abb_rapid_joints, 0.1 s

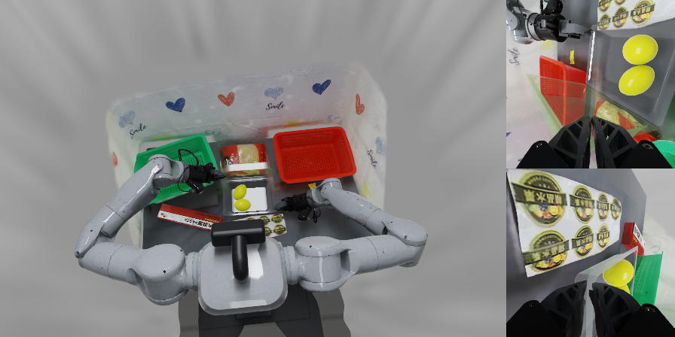R joints -63 -14 27 -105 -64 -47 -18, 289 -139 50, 0 84 -54, 0 54 84, 8. L joints 34 -22 -24 -110 18 -41 -31, 390 71 180, 14 -80 -58, -11 57 -81, 0. Camera -109 -36 1195, 46 -1 -89, -7 -100 -2
T_ROB_R: MoveAbsJ [-63.5,-14.2,27.1,-105.3,-64.2,-46.9,-18.0], vmax, fine, tool0;
T_ROB_R: g_MoveTo 8.5;
T_ROB_L: MoveAbsJ [34.2,-22.0,-23.7,-109.8,18.1,-40.7,-30.8], vmax, fine, tool0;
T_ROB_L: g_MoveTo 0.0;

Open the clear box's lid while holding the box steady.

T_ROB_R: MoveAbsJ [-63.7,-14.3,26.8,-105.1,-64.4,-46.8,-17.8], vmax, fine, tool0;
T_ROB_R: g_MoveTo 0.0;
T_ROB_L: MoveAbsJ [31.6,-25.7,-24.2,-105.0,16.1,-40.0,-33.6], vmax, fine, tool0;
